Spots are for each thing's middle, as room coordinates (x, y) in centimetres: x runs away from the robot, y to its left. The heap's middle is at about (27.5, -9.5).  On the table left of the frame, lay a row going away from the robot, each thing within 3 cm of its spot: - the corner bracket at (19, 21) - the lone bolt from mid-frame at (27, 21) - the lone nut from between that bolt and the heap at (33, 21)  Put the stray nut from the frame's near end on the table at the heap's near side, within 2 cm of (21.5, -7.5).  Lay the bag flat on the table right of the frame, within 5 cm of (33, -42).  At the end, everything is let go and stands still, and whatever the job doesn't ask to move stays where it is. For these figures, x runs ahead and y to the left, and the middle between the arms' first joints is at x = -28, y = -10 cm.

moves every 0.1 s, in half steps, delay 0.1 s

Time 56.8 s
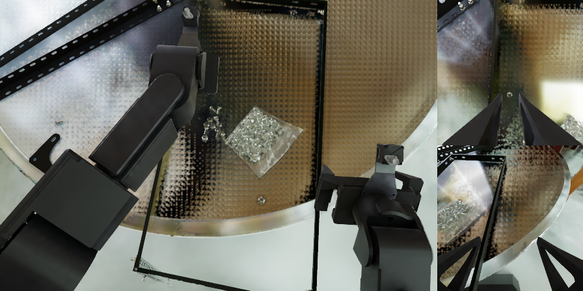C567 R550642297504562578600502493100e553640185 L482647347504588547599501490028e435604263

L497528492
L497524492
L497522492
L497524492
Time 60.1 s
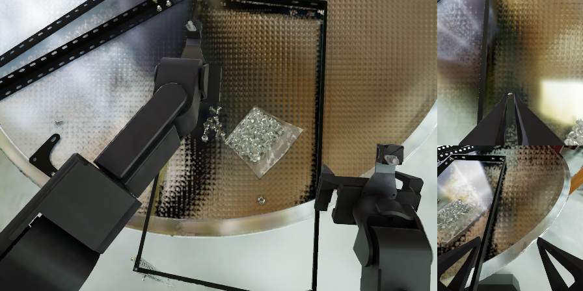C567 R550642297504562578600502493100e553640185 L483653345505589546599500490011e435604262

L502498501500500500489
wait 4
L501478507
L501456513
L489424517504502500490
L474398522509504499490
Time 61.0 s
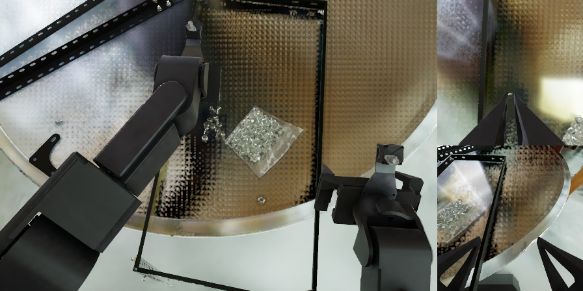C567 R550642297504562578600502493100e553640185 L483652343505591541599500490011e434604262

L446402525513504499490
L428426522513504501490
L424448512509504499490
L447462508507502499490
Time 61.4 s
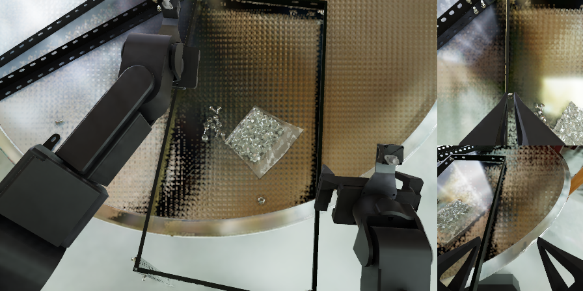C567 R550642297504562578600502493100e553640185 L473640345505590544599501487011e424602263

L446474504
L441480502503504497490
L420482504
L430482508506498500490
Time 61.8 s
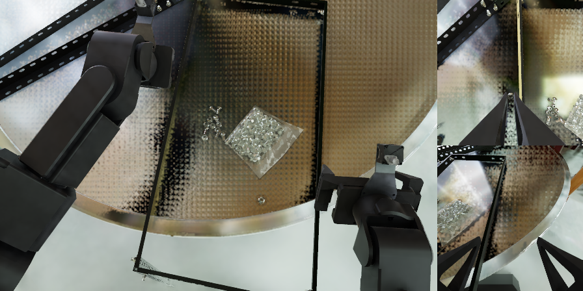C567 R550642297504562578600502493100e553640185 L463638344507589544599500484011e415602261

L439484505
L442488500505504498490
L423488503505502498490
L428488507
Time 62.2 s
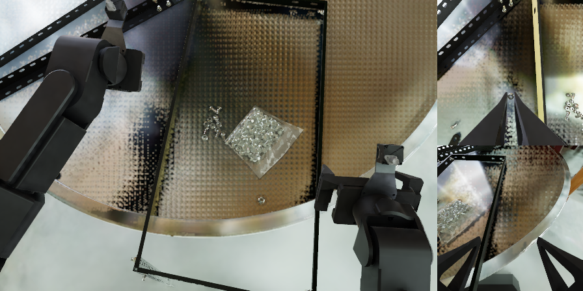C567 R550642297504562578600502493100e553640185 L451639344508589544598500482011e406602257

L435490506504500500490
L442494504505504498490e453486483
L421498502
L425494504505498504490
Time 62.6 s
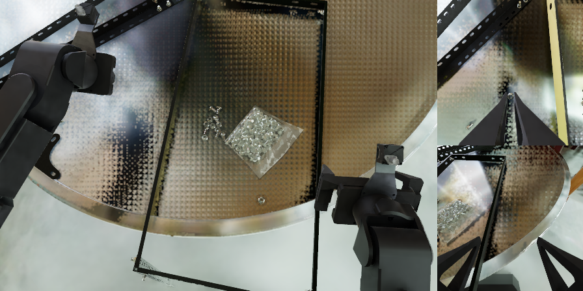C567 R550642297504562578600502493100e553640185 L439640343510589545598499480011e397601253

L438502503
L441508502504504500490
L430510501
L423506503
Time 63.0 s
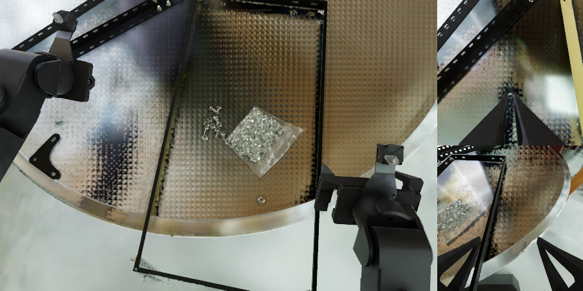C567 R550642297504562578600502493100e553640185 L429643343511588546597500476011e391600250

L442506504502496501490
L467508506
L465512505503500499490
L464506504
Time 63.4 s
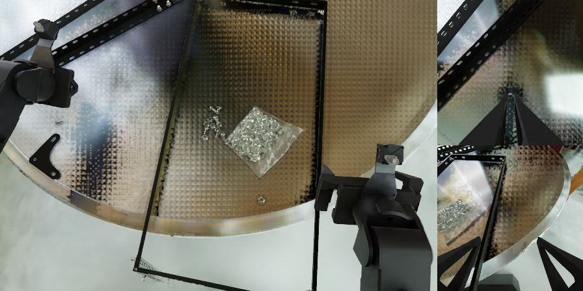C567 R550642297504562578600502493100e553640185 L421647342511588547597500476011e387599247

L470502505
L486500507
L493498506
L495500507
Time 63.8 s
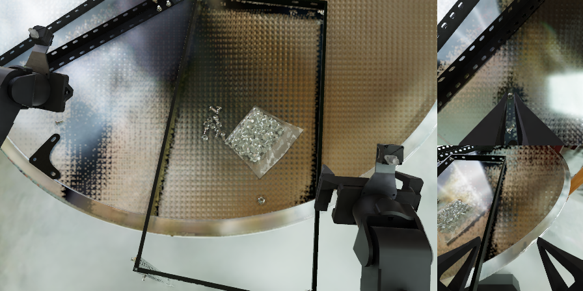C567 R550642297504562578600502493100e553640185 L418650342511588547597500477011e386599247

L497502507
L498500506
L500502506
L501504507
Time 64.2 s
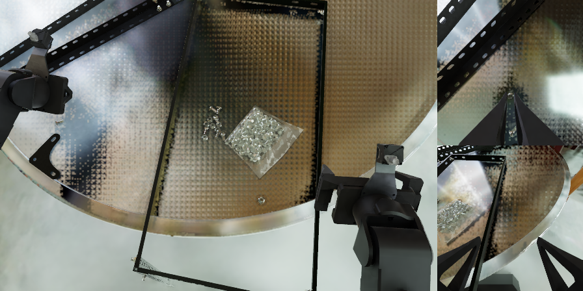C567 R550642297504562578600502493100e553640185 L416652342510588547597500477011e386599246

L498502506
L500496506
L501492507
L501492507503500499517
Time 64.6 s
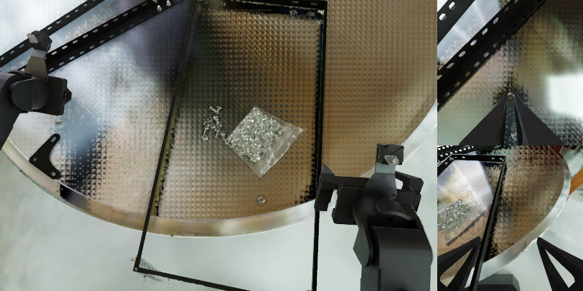C567 R550642297504562578600502493100e553640185 L415653342510588547598500478011e386600246

L501492507503500499517
L500492506502500501514
L500494506
L501492507
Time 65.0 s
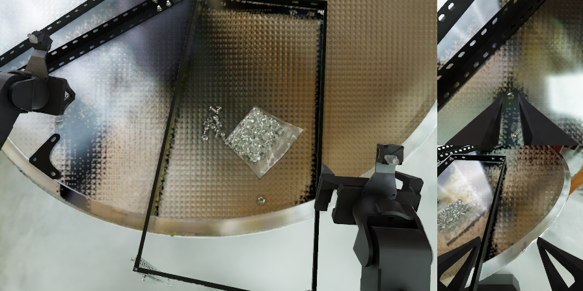C567 R550642297504562578600502493100e553640185 L416653342510588547597500477025e386600246

L500492506
L501492507
L501492507
L501492507
L501492507
L501492507
L501492507
L500494504
L500496504
L503496503
L503496503
L503496503
L503496503
L503496503
L503496503
L503496503
L503496503
L504496502
L502496501
R485480505498494499487 L502478505
R470458509496490498487 L503460508
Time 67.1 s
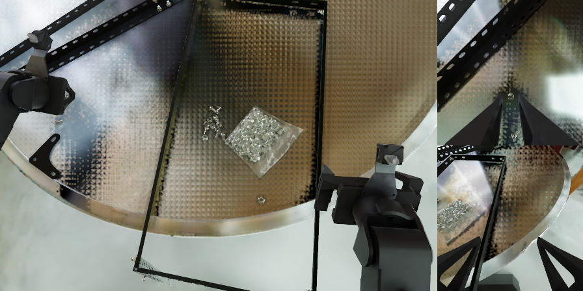C567 R550642297504562578600502493100e553640185 L415653343510588547597501478026e386600246

R445446512497484497480 L505442509
R429448510497480497487 L506436502
R432468502495482496494 L504442500505502498500
R430484497493484497488 L504452476510498498500
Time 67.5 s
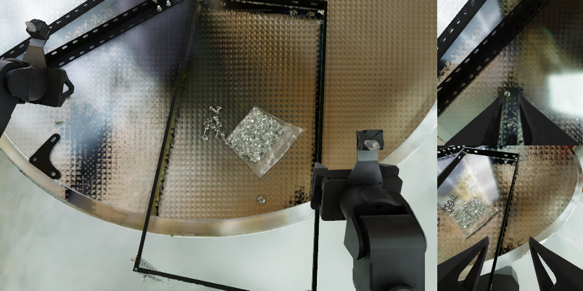C567 R542637297498567574600500502071e554640191 L418647343510589545597501478026e386598247

R421492491488482497488 L497454455513492499500
R422496489490482498494 L503468441512496498500
R428498492492482499487 L512478434512498498500
R433504490488482497487e493498523 L516468431515494500500
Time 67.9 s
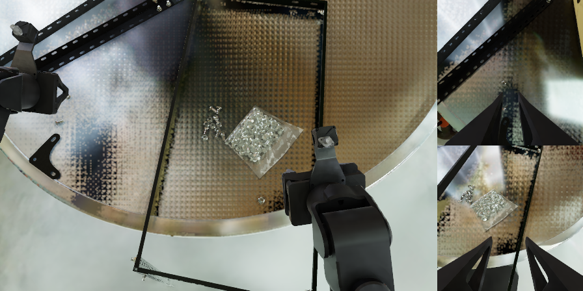C567 R528637294491575566599498515055e550640196 L419639335509585552599500483026e381601240

R430508491488482497494e495496528 L513464425515494500500
R447512493490486498488 L516468429516496498500
R468520493492492499488 L514470439513498499500e486524449
R474520496493494501494 L511476448511498500500
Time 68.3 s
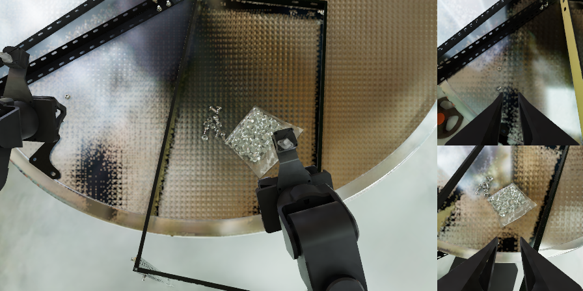C567 R518639292487579559597497525035e549639199 L422635323506580560599500490026e378607231

R474518494493494501500 L508478460510496498500
R476518495493494501500e510496508 L510484465507500499500
R482510497495496502500e516496509 L503488477
R492510494 L499490480
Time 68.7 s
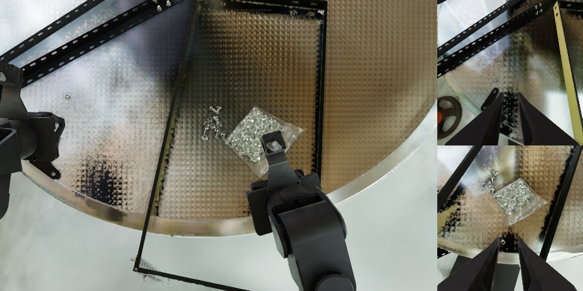C567 R513641291484581556596500528032e549639199 L424632316505577564600500492026e377610225

R505512493497498497500 L495490481504498502500
R503518488 L496490479
R502518486496500498500 L497492477502500501500
R503522482494500500500 L495490481504498500500
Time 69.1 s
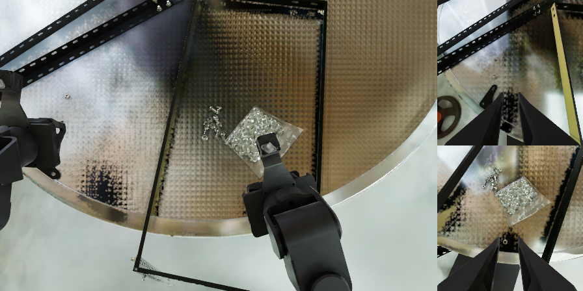C567 R513642290484582555596499529032e550639200 L425631314505576565600499493026e377611223

R502520486e518498492 L493490480
R504514491e520496498 L494494482
R504512491 L493492491
R500508494 L490494494
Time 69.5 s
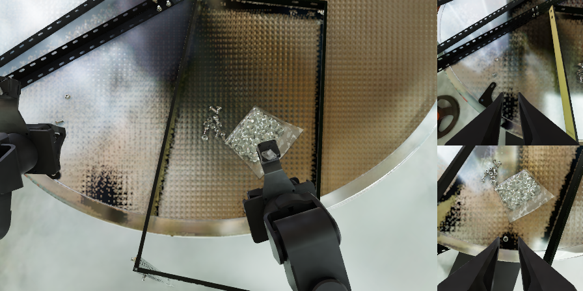C567 R513644289484583553596500529032e551639198 L426631311505575566600498494026e377611222

R500508494 L490496494
R502506496 L490496494
R500506496 L490496494
R502506496 L492496494
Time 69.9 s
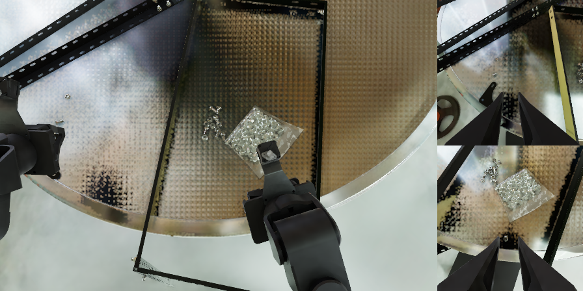C567 R513645288484583553596500529032e552639198 L426630311505575566600499494026e377611222

R502506496 L497498497
R502506496
R502506496
R502506496
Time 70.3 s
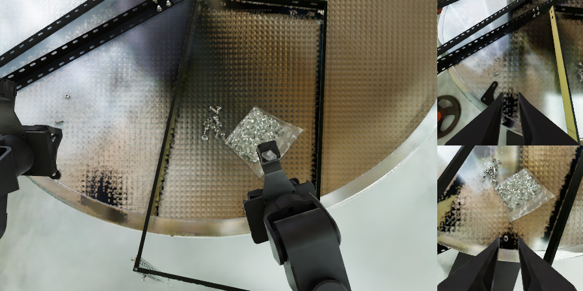C567 R513645288484583553596500529032e552639198 L425630311504575566600499494026e376611221

R502506496
R500506496
R499504497
hold
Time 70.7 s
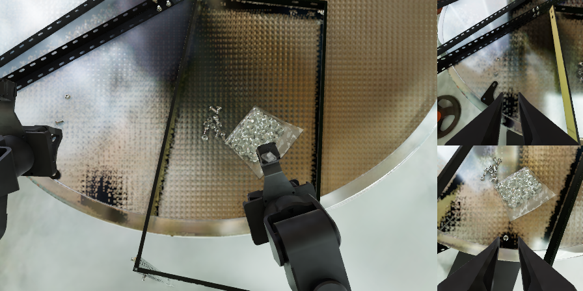C567 R513645288484583553596500529032e552639198 L425630311504575566600499494026e376611221

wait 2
R497508501
R495518502
R494524500
R493526497
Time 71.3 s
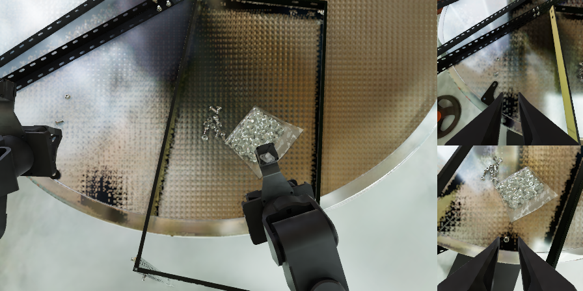C567 R512647288484583553596500529032e552639197 L425630310504575566600499494026e376611221

R492520499
R494514500
R496510500
R496510500e503498503
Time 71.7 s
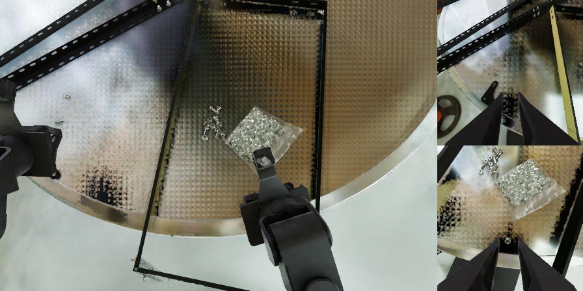C567 R512650288484583553596500529032e552639196 L425630310504575566600499494026e376611221

R496510500e505498504
R498512499
R502510501
R500510500
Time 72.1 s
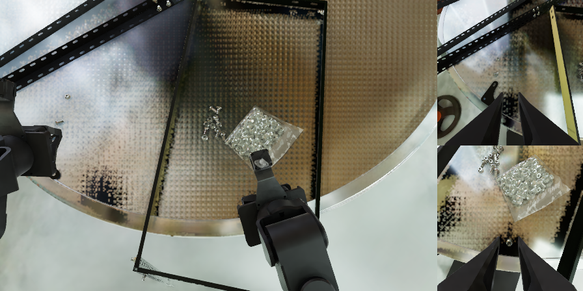C567 R511652288484583553596500529032e552639196 L425630310504575566600499494026e376611221

R501512498
R500514494
R501518492
R500520489
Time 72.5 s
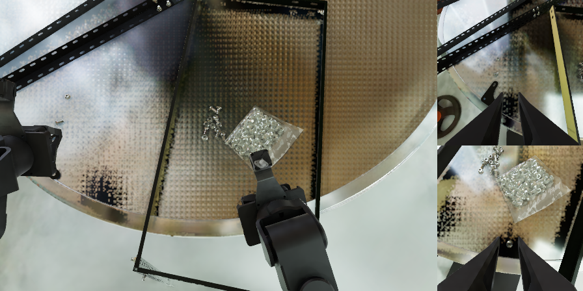C567 R511652289483582554596500529032e552639196 L425630310504575566600499494026e376611221

R502520490494500498500
R500520489493500497500
R501520492494500498500
R501518492
R501518492494500498500
R501518492494500498500
R501518492494500498500
R501518492494500498500
R501518492494500498500
R501518492494500498500
R501518492494500498500
R501518492494500498500
R501518492494500498500
R500512494494500498500
R499504497
R499504497494500498468
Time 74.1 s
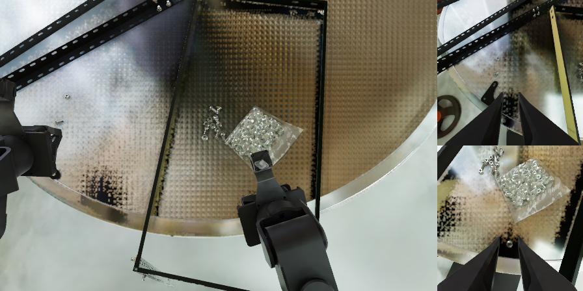C567 R511652288483582554596500529032e553639196 L425630310504575566600499494026e376611221

R498504499498500499468
R499500502500502500482
R500500500500500500490
R500500500500500500490
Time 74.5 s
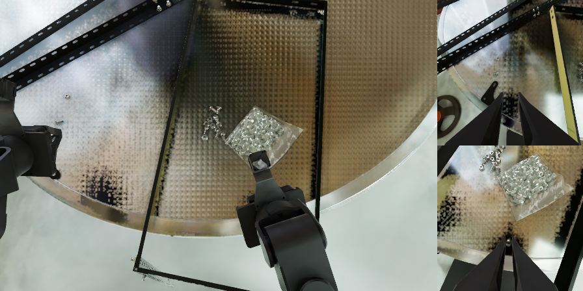C567 R510652288484584552595500530011e553639196 L425630310504575566600499494026e376611221

R500500500500500500490
hold
R503480508
R507460516
R505434526
R499412534509498504490
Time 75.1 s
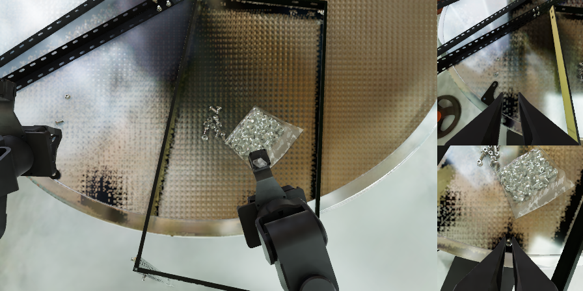C567 R511652287485587548595500530011e553639199 L425630310504575566600499494026e376611221

R473416549513490505490
R452432558511484505490
R441450554507482503490e491478580
R427468552505482504490e488476577
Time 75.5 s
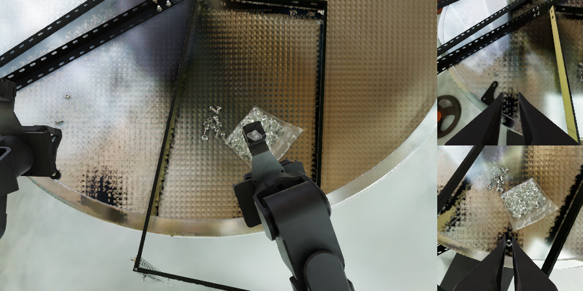C567 R508642294482585549593499537011e553636209 L425630310504575566600499494026e376611221

R427478550504480502490
R430484553503480503490
R445480538504486506490
R449488535503488503490
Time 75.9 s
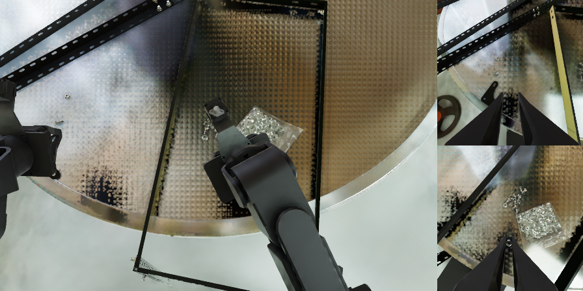C567 R497641303476586545588499548011e551632222 L425630310504575566600499494026e376611221

R440494540503484503490e493470558
R434494544503482503490e492464566
R459496535506486500490
R478510521504492502490
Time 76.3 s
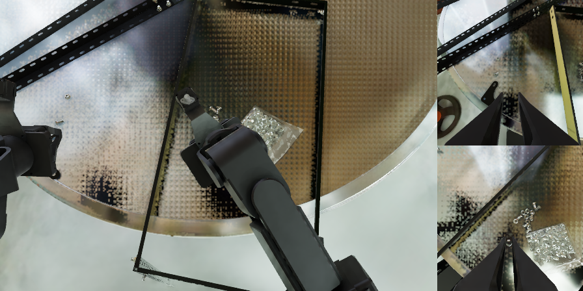C567 R487643309471586543582499557011e550628230 L425630310504575566600499494026e376611221

R485510511
R486502507
R487496505e508490512
R487496505e510490513
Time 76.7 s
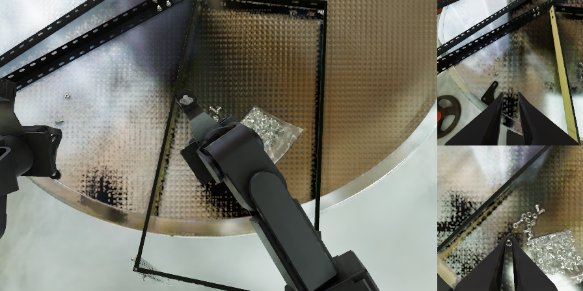C567 R486648310470586542581500559011e550627231 L425630310504575566600499494026e376611221

R495498507
R505496515
R503496514
R500496511
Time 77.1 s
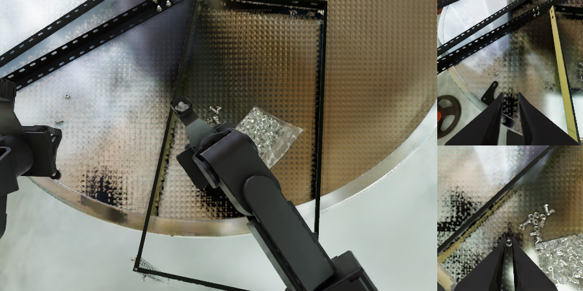C567 R484651310469586541580500560011e550626231 L425630310504575566600499494026e376611221

R499492508
R499494508
R499496508e510492508
R500498506e510492508
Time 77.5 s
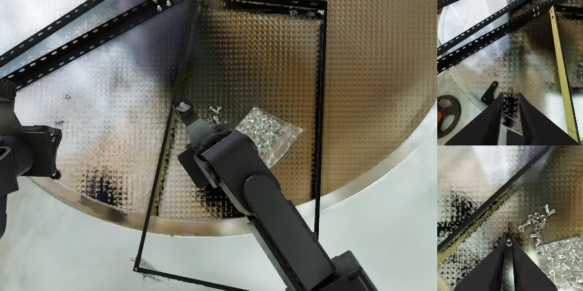C567 R484652310468585542580500560011e550626232 L425630310504575566600499494026e376611221

R500494506
R500492506
R500492506502500501516
R500492506502500501516
